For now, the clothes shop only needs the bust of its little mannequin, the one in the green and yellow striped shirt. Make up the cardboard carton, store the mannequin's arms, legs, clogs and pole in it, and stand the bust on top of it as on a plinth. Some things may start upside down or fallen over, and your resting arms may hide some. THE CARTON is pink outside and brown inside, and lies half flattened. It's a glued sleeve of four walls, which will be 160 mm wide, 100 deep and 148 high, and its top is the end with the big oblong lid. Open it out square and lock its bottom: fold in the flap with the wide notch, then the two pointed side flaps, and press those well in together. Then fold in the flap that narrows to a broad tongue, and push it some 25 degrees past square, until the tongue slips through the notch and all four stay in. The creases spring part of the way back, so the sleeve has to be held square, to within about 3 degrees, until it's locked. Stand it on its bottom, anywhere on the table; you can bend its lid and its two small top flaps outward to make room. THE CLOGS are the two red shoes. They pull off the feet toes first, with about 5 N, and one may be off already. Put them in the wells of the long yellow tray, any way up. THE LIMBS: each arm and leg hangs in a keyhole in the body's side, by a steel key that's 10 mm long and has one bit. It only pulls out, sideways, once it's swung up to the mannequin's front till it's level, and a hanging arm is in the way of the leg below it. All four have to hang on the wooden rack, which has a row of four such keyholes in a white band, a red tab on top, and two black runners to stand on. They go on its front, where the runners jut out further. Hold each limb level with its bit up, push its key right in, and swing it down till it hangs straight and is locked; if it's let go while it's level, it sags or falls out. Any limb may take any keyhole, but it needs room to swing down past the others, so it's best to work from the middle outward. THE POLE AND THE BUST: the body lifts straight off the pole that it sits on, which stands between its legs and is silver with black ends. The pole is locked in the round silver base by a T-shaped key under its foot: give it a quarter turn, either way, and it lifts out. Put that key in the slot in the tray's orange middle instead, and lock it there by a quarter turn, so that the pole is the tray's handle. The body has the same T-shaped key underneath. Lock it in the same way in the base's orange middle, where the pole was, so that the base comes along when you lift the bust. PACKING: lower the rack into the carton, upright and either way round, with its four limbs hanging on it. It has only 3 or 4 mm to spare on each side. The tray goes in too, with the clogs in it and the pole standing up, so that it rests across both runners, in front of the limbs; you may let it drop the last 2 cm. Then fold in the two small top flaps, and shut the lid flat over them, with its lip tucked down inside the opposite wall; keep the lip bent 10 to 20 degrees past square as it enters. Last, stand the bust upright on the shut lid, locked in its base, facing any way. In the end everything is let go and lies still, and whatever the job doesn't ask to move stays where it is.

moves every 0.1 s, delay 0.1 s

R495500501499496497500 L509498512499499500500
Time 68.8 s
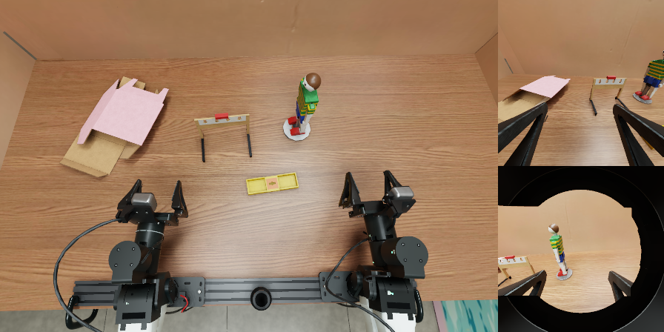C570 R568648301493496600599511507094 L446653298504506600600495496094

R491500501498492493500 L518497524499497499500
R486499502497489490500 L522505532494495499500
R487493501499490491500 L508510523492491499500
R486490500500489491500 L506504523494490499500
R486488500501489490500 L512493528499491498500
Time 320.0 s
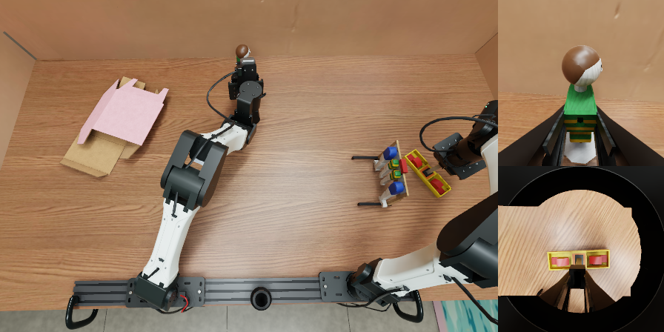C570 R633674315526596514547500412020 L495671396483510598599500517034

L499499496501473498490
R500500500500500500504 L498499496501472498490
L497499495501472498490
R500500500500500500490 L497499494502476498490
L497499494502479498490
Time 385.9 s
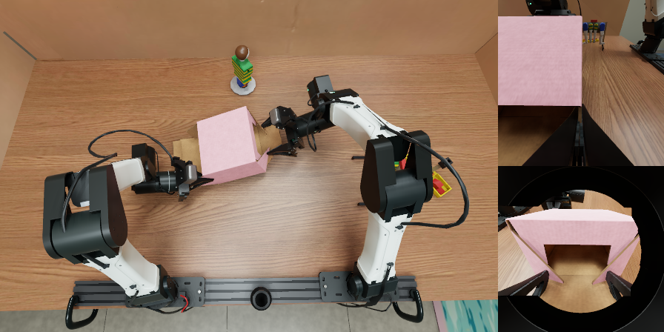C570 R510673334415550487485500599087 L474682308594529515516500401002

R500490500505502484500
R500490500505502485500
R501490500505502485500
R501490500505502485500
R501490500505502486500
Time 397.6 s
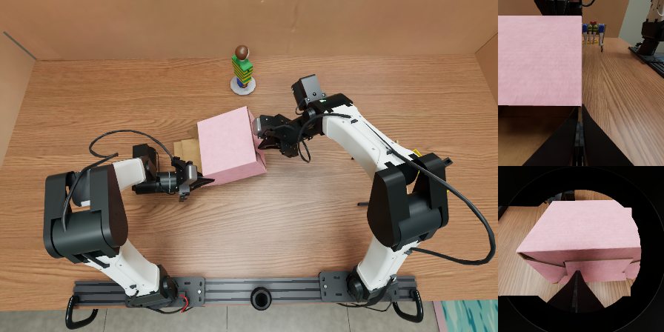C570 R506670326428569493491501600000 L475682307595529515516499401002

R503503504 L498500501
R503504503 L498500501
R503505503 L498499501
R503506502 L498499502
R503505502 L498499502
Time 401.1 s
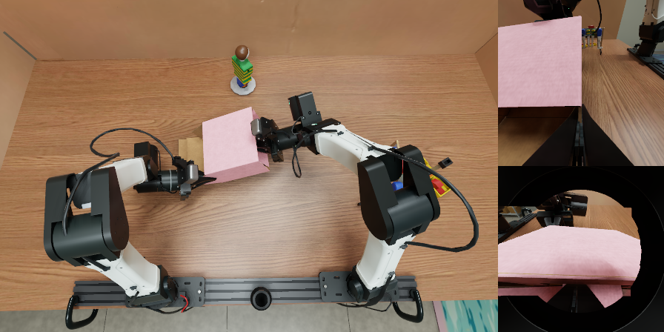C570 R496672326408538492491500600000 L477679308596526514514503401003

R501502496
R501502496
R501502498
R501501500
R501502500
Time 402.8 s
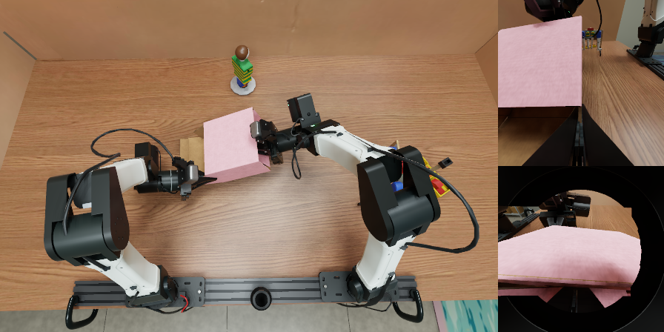C570 R496672324408538490490501599000 L477679307596524514514503401003

R501501502 L491515497493498506498
R501500502 L492510500497499506498
R501500502 L493509500497499506498
R502501502 L493509500497499506498
R514492504502503501500 L493509500497499506498
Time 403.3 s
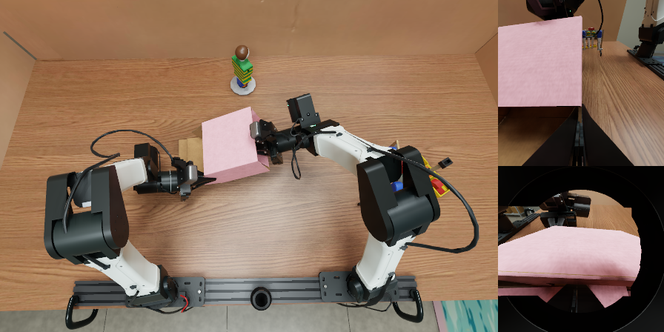C570 R495672324408538490489501599000 L477680307596524515514502401003

R525483507504504501500 L493509500497499506498
R523483505505503501500 L493509500497499506498
R524482508506503502500 L494509501497499506498
R524484507505503502500 L496509500498500506498
R527476512507503503500 L497509500498500506498
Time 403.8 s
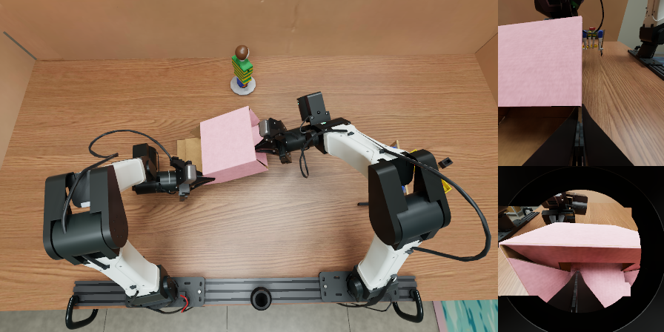C570 R503671324409540493494503600000 L476680308596525515515501401003

R527467517511503505500 L497509499498500505498
R518467516512501506500 L498508499498500505498
R517467515512501506500 L498508499498500504498
R517468512510500505500 L498507498497500503498
R517469511509501505500 L499505498497500502498
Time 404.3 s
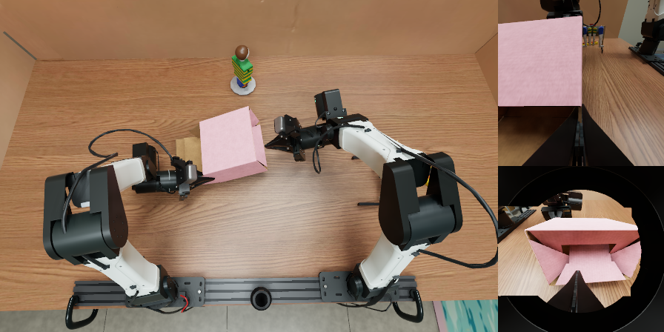C570 R513669326409542498498501600000 L475681308595527515515502401003

R513474511509500506500 L499504498
R509479507506500506500 L499503498
R507482506504500506500 L500502498
R506484506503500506500 L500502498
R505486505503500506500 L500502498
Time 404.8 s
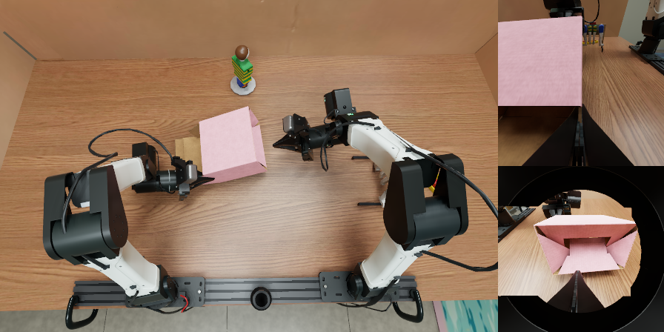C570 R517669327410543499500501600000 L475681308595529515515502401003

R505488505502500506500 L500502498
R506490504501500506500 L500502498
R505490504501500506500
R503490505502500506500
R502490505501500506500
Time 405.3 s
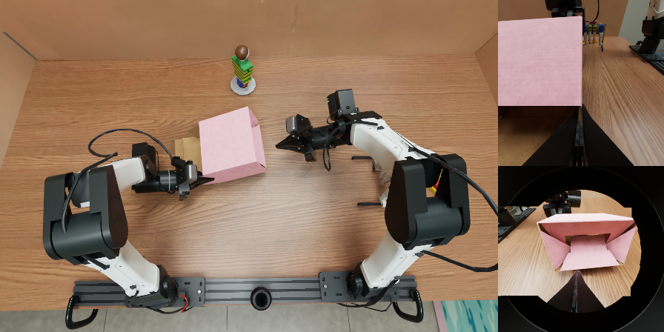C570 R518669326410543500500501600000 L475681308595529515515501401002

R501490504501500506500
R501489505501500506500
R501490505501500506500
R501491504501500505500 L502497501
R500493504501500504500 L502497501
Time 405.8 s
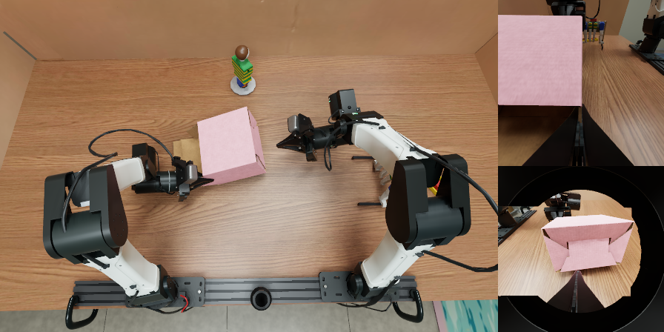C570 R519668327408540500500501600000 L475682307594531514515499401002

R499495503 L501498500
R500497503 L501498500
R500499503 L501498500
R500500502 L501498501
L501498500
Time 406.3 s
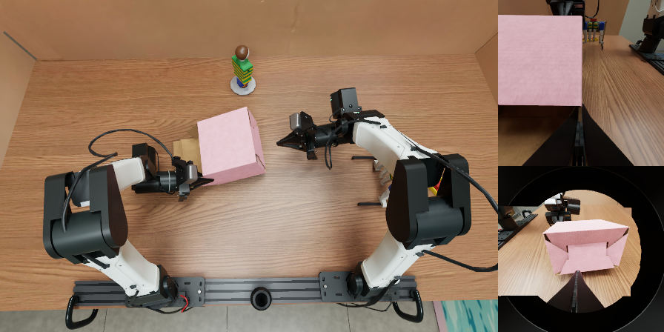C570 R518666327407537500500501600000 L475682307594531514515499401002

L501498500
L501498500
L501498500
L501498500
L501498500
L501498501
L501498501
L501498501
L501498501
L501498501
L501498501
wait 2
R515498500 L499493504503500500498
R530494500498500499500 L499487508505500500498
R536492503 L498483510507500501498
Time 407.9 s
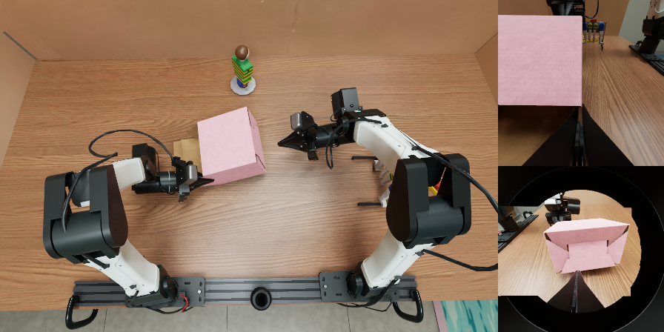C570 R523666326408538498502509600000 L475682307594530514516499401003

R535491506505502498500 L498478512508500501498
R532492504503505495500 L497473514509500501498
R527495500496510494500 L501466513510501502498
R523496497491513495500 L504463510510502503498
R516486496487515497500 L510460512512504508498
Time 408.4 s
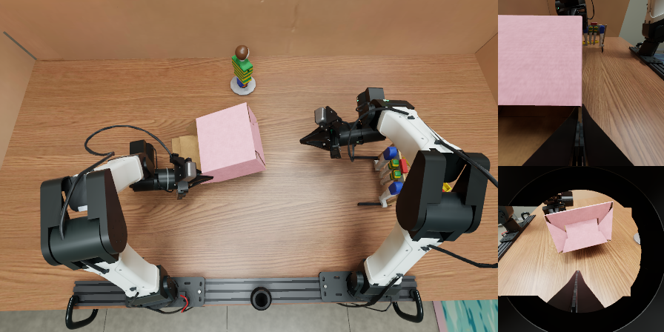C570 R536666329410543506512513598000 L475676308594530515516501401003

R511477498484517498500 L516460514514506514498
R503468503485518499500 L519461513513506519498
R497462504484518501500 L519463511510505522498
R494459507485518503500 L517468510509504523498
R492457510486518504500 L514472512510504523498
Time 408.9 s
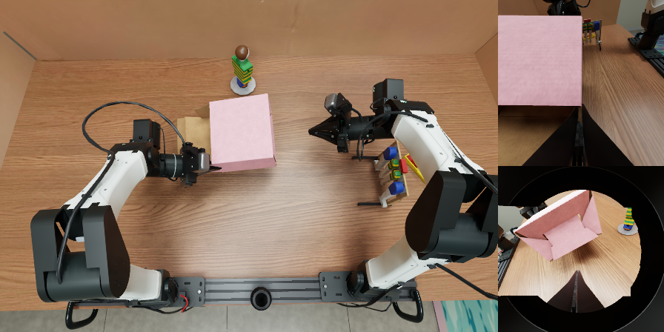C570 R539655333413545519534526590000 L483664311588547510504513401003

R491462509488514504500 L508477511510502519498
R487462510487514506500 L508476512511503519498
R486463513486515508500 L509473512512504521498
R488470506488512506500 L511475514513506523498
R492477499492507504500 L510480516514506525498
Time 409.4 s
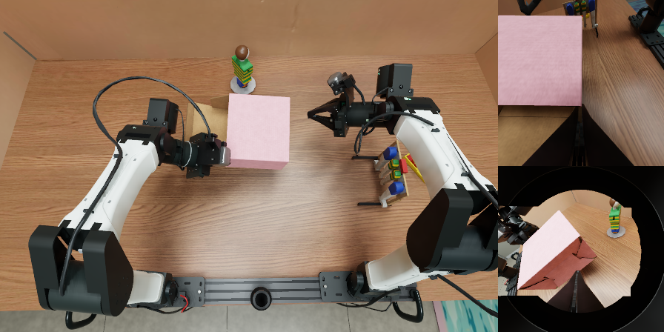C570 R536646339414543528547543577000 L489658312575566506493518402003

R495482497497503502500 L508483516514506525498
R495484497 L507484516514507526498
R495484497503500500500 L505485516514507526498
R495485497504500500500 L503485517515507526498
R495486497504499500500 L504484516515508525498
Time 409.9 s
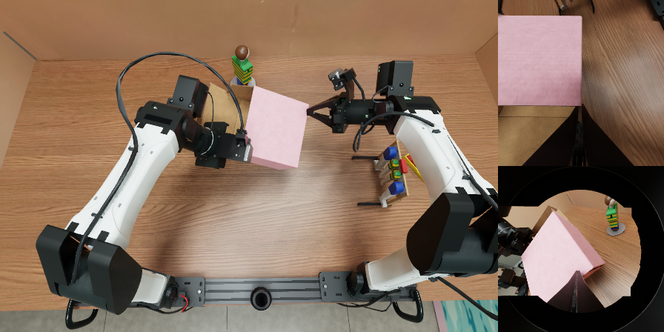C570 R535644339415543529549548573000 L493654315552585507477522405003

R498491497 L502485516515508525498
R500497499 L501487517516508525498
L500487517516508526498
L498488516515508526498
L498488517515508526498
